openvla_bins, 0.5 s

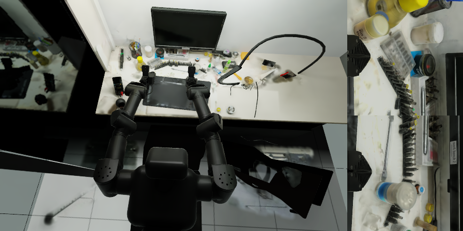R 130 -295 1361, 3 -44 90, 100 6 -1, 0. L -163 -328 1369, 10 -49 87, 99 13 -4, 0. Camera 1170, 2 -37 -93

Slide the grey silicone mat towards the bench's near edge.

127 143 128 110 126 128 0 127 150 125 92 125 130 0
